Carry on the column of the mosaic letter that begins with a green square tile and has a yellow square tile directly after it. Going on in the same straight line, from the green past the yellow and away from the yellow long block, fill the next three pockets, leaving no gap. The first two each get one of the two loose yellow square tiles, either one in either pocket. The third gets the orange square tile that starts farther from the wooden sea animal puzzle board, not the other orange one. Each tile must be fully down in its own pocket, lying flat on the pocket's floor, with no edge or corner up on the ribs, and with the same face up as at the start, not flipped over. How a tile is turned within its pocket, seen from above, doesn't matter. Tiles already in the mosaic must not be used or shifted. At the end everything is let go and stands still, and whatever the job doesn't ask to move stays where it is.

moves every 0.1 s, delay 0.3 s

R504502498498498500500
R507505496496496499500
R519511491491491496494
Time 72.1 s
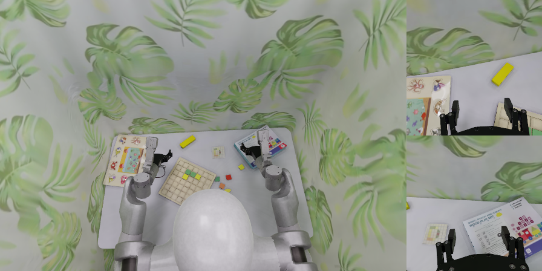C563 R549760369484555582598500519071e582754245 L444765362511559580599497488071e422755237

R526515487486486495494e557470511
R535515487486486492491e567456514
R538516486486485491494
R537517485486484490491
R538516487486485489494
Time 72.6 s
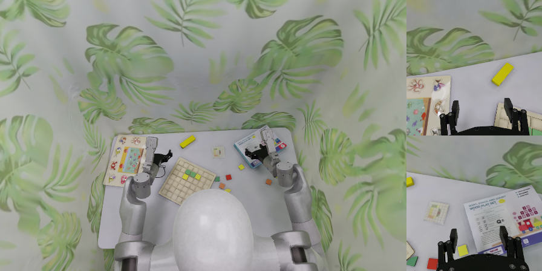C563 R553764364474566571595503533066e594749247 L444765362511559580599497488071e422755237

R536517485486485488491
R537515487488485487494e530433522
R537515487489484487491e520444522
R539513488489484486494
R533514491490485487491
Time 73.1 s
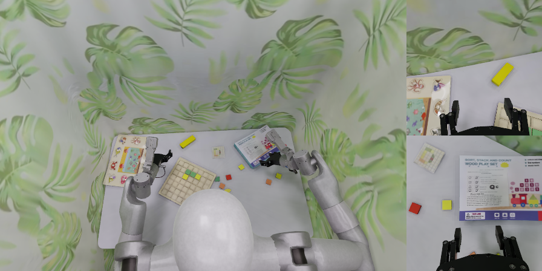C563 R570775354468587538579502561053e621719255 L444765362511559580599497488071e422755237

R528515493492485487494
R523519494493485487500
R518523494492485488500
R511522496494488490500
R506518499496490492500
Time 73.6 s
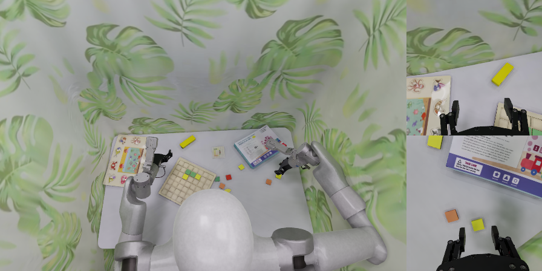C563 R587786345485598511557500582041e625705264 L444765362511559580599497488071e422755237

R503513499497493495500
R501508500499496497500
R501503500e500494505
Re501494504
R502497503
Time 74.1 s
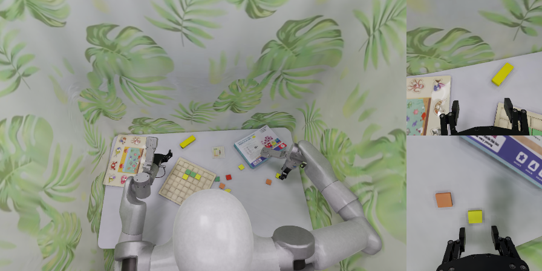C563 R593795343499600500541500591041e622708271 L444765362511559580599497488071e422755237

hold
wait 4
R499507500500501500500
R498514500
R497516498
R498510497499501500500
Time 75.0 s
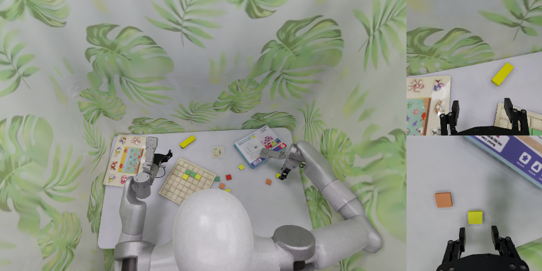C563 R593796343500600501540499592041e622707272 L444765362511559580599497488071e422755237

R498509497
R499510498
R499511497e499499504
R499510497e499498504
R501506501
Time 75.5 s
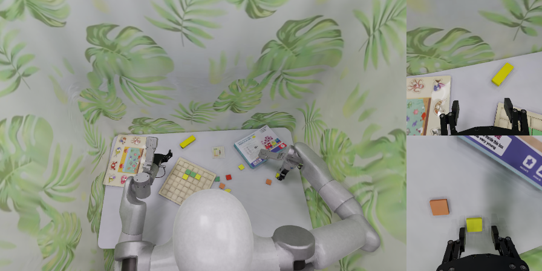C563 R592801343501600501541499591041e621710273 L444765362511559580599497488071e422755237

R500507501
R499506499
R499504498
R499502498
R499502498
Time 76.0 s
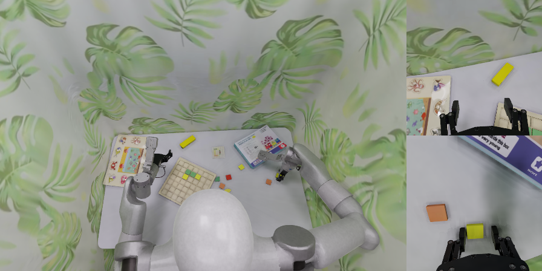C563 R592805343501600501541499591041e621710274 L444765362511559580599497488071e422755237

R500502498
R499502498
R499502498
R500502498
R500502498
R499502498
R500502498
R500502498
R500502498
R500502498
R500502498
R499501499
hold
hold
R500501499
R500502499
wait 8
R500500499
R500498499
R499499499
R500499500
hold
hold
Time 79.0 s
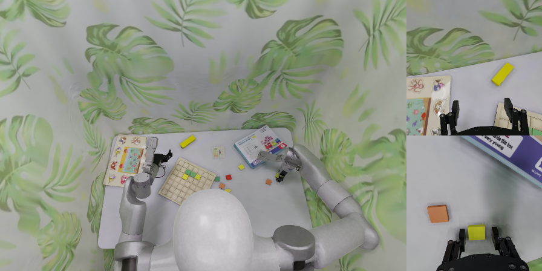C563 R592805343500600500541499591041e621710274 L444765362511559580599497488071e422755237

R500499500500501500477
R500499500500501500477
R500499500500500500485
R500499501500500500494
R500499501500500500494
R500500501500500500494
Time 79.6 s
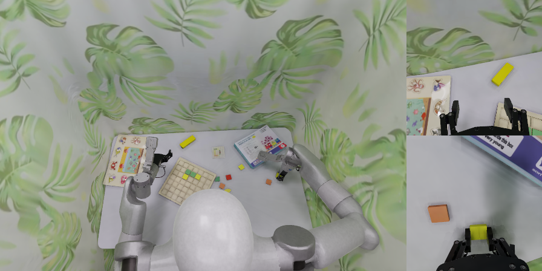C563 R592805343500600500542500591024e621710274 L444765362511559580599497488071e422755237

R500500500500500500504
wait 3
R500492500
R500484500500499500500
R491468501501491500500
R481456501502484500500
R462468501503482501500
R448486500502481501500
R438498496501480501500
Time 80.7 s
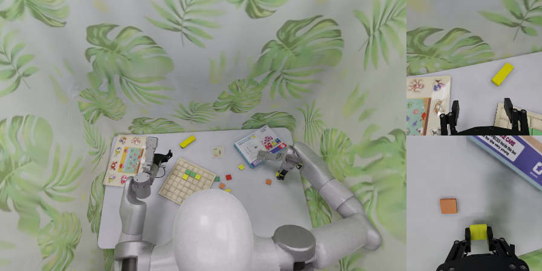C563 R589797342500600499534501594024e621707274 L444765362511559580599497488071e422755237

R436501497501480502500e484504528
R437502495501480502500e482502532
R439498500503480501500
R437500499502480502500
R436502496500480502500
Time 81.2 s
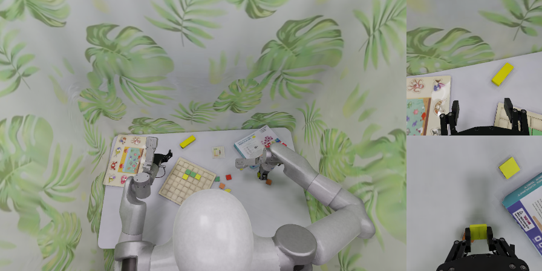C563 R562792340498600501500499600024e616708283 L444765362511559580599497488071e422755237

R437502496501480501500e466499536
R437502496501480502500e463494537
R439499499502480501500
R438500499501480501500
R437502496501480502500
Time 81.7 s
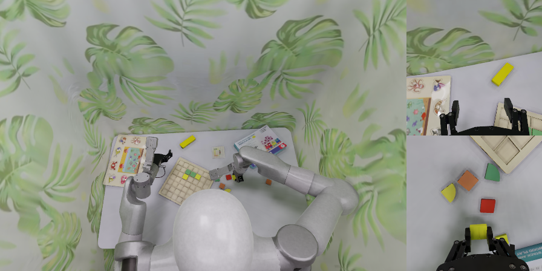C563 R530794338495600501465497594024e602711300 L444765362511559580599497488071e422755237

R438502496501481502500e449491526
R438502495500480501500e445486524
R438499500502480501500
R438502497501481501500
R440505495500481501500
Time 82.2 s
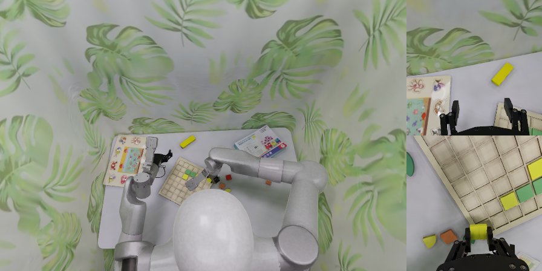C563 R500796336492600499435496576024e579711313 L444765362511559580599497488071e422755237

R451509496500484501500e450493503
R462512496500488501500e459493500
R478509501502492500500
R487508499501495500500
R495505500
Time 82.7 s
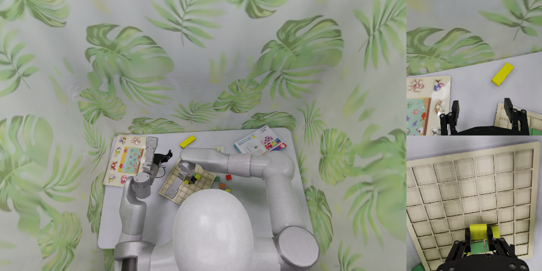C563 R472799334491599497414494551024e554709318 L444765362511559580599497488071e422755237

R498502500
hold
hold
hold
R498502502
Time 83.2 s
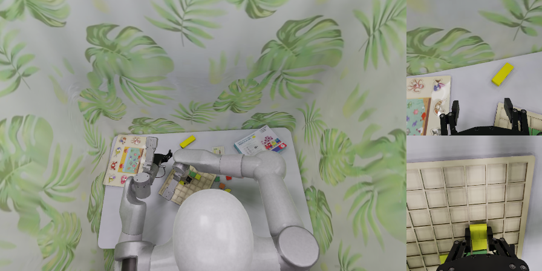C563 R467801334491600497411493546024e547709318 L444765362511559580599497488071e422755237

R496504503500501500500
R497505502
R499504500
R500504500
R500505500
R500503500
Re499495501
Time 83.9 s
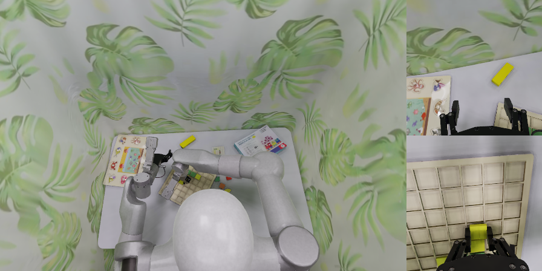C563 R466803335491600497412493546024e545709317 L444765362511559580599497488071e422755237

Re499495501
hold
hold
hold
R501500500
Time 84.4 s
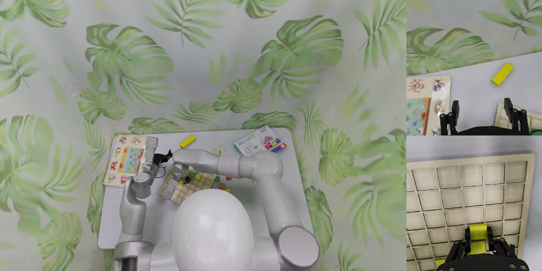C563 R466804335491600497412493546024e545709318 L444765362511559580599497488071e422755237

R502500500
R504500501
R505500502
R504500502
R503500501
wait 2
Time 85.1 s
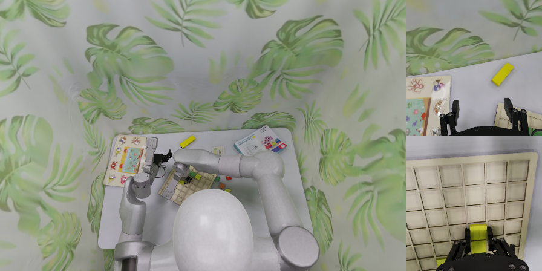C563 R467804335491600497412493546024e545709318 L444765362511559580599497488071e422755237

hold
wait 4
R500500500500500500514
R500500500500500500508
hold
hold
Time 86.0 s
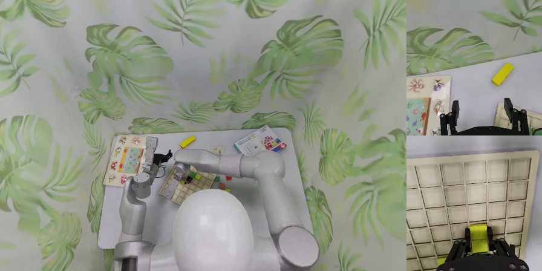C563 R468804336491600497412493546026e546708318 L444765362511559580599497488071e422755237

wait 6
R500492500
R500485500
R518477507501504500500
R536473513501508499500
R551480518501510498500
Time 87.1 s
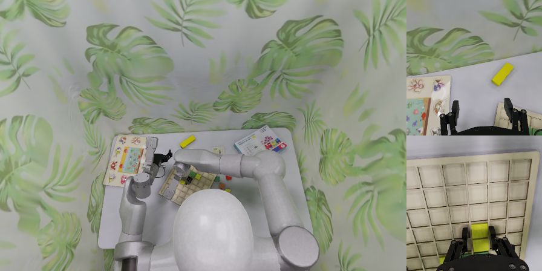C563 R468802335491600497412494546032e548707318 L444765362511559580599497488071e422755237

R555489519501510499500e546478503
R559494518501510498504e545479500
R560492522502510497500
R558493519501510498505
R558494518501510498500
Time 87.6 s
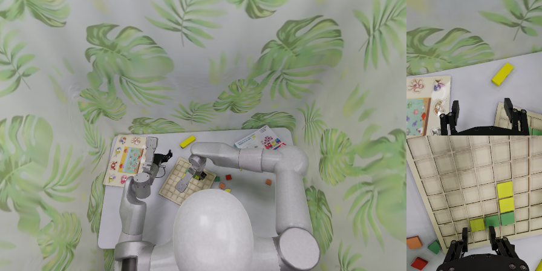C563 R489794340493600498419495558033e566700320 L444765362511559580599497488071e422755237

R559494517500510498500
R558494518500510498500e536483487
R558498517500510498500e531485486
R556501518501510498500
R545507514501508499500
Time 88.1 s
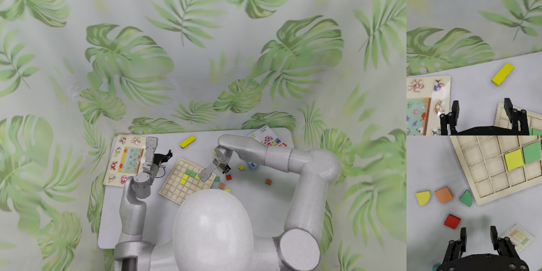C563 R519792348497600499430498572038e586694315 L444765362511559580599497488071e422755237

R535512511501507499500
R523511506500504499500
R514508503500502499500
R506504503
R503502501
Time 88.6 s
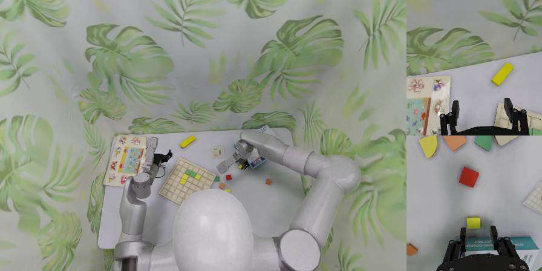C563 R540794354499600500441499581038e597691309 L444765362511559580599497488071e422755237

hold
hold
hold
hold
R500508501
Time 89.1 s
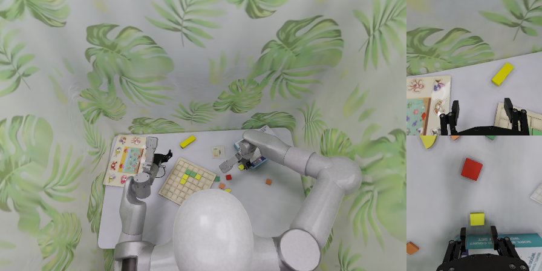C563 R544796355500600500442500582038e598692309 L444765362511559580599497488071e422755237

R500514502500501500500
R500516500
R499509500
R499507500
R499508501
R500509500
R500508500
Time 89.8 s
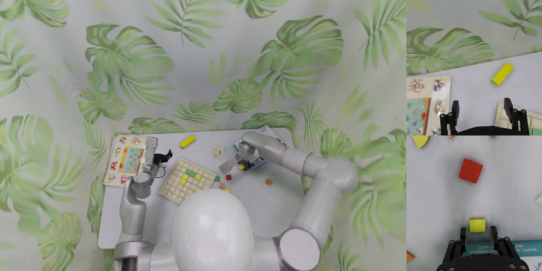C563 R544801355500600500443500582038e597694309 L444765362511559580599497488071e422755237

R499507500
R499507500
R500506500
R500503500
hold
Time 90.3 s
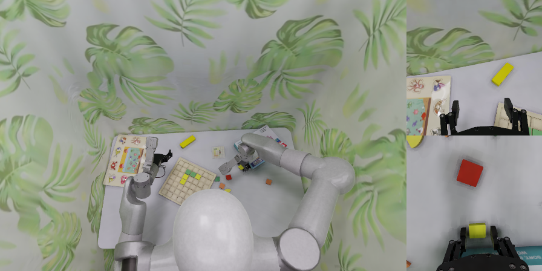C563 R544805355500600500443500582038e595696310 L444765362511559580599497488071e422755237

hold
hold
R499500501
R499499501
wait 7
R500500500500501500479
R500500500500501500479
R500500500500500500487
R500500500500500500494
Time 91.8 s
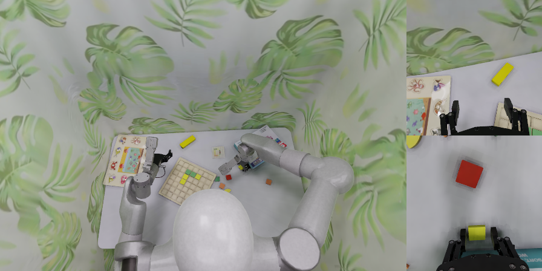C563 R544806355500600500443500582034e595697310 L444765362511559580599497488071e422755237

R500500500500500500494
R500500500500500500494
R500500500500500500504
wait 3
R500492500
R500484500
R491468498500496502500
R482457495500493502500
R464469490501492502500
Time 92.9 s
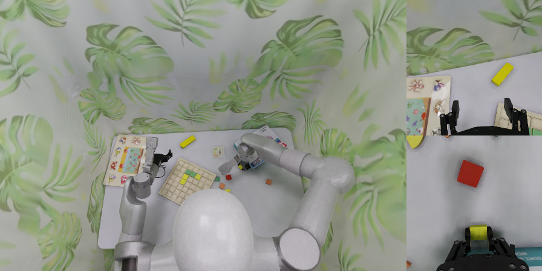C563 R544805355501600500443500582024e595696310 L444765362511559580599497488071e422755237

R450487485501492502500
R443499479500490502500
R442504478500490502500
R442506478500490502500
R442506478499490502500
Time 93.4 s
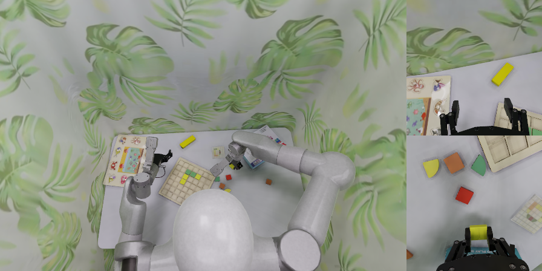C563 R528791351498600500434498575024e591691313 L444765362511559580599497488071e422755237

R442506479499491502500
R442506478499491502500
R443506477499491502500e455505507
R443506477500491502500e453505504
R445507479500490502500
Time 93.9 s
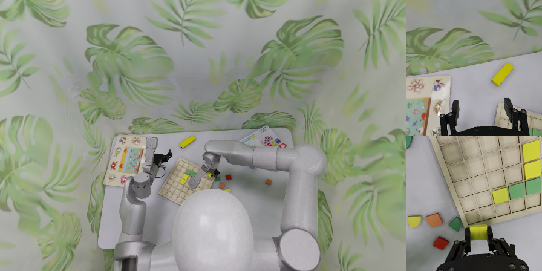C563 R499793341495600500422496562024e573695319 L444765362511559580599497488071e422755237

R445509479499491502500
R455512482499493502500
R465515485500494501500
R479514491500496501500
R488511493499497501500
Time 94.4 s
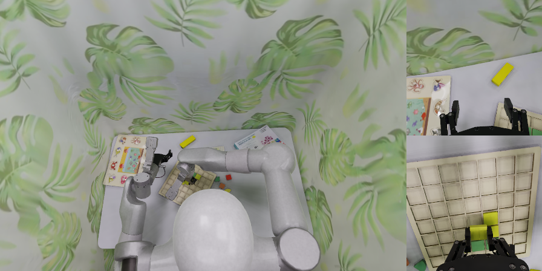C563 R471797332492600498413494550024e551699321 L444765362511559580599497488071e422755237

R496507497
R499503498
hold
hold
hold
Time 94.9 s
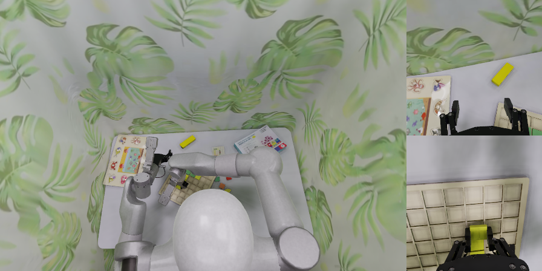C563 R463801329490599497411493545024e542703319 L444765362511559580599497488071e422755237

R500504500500501500500
R500507500
R500506501500502500500
R500504500
R500504500
R500503500
hold
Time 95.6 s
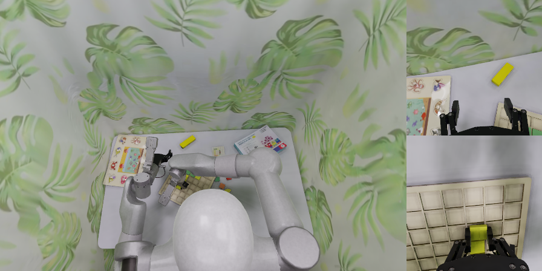C563 R463803329490599497412493546024e542704318 L444765362511559580599497488071e422755237

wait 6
R501501500
R502500500
R504500501
R505501501
R504501502
R502500501
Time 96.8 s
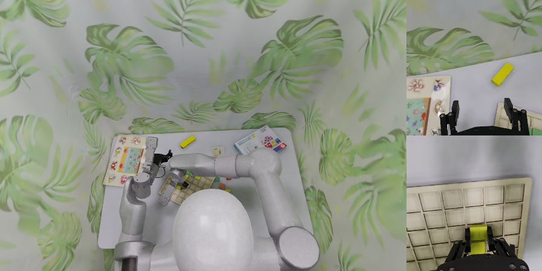C563 R463804329490599497412493547024e542704318 L444765362511559580599497488071e422755237

R502500501
R502500501
R502500501
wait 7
R500500500500500499514
R500500500500500499508
hold
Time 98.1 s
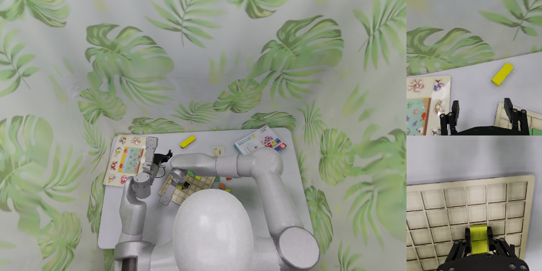C563 R464804329490599497412493547024e543704319 L444765362511559580599497488071e422755237

hold
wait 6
R500492500
R501484500
R522477503501509500500
R544475505501519500500
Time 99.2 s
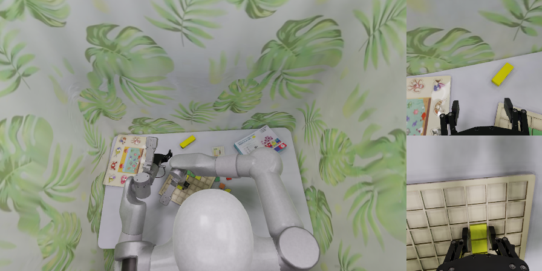C563 R464804329491600497412493547032e542704318 L444765362511559580599497488071e422755237

R558483508501522499500
R563491509501522499500
R565495507500523499500
R565495506500523499500
R565495506500523499504
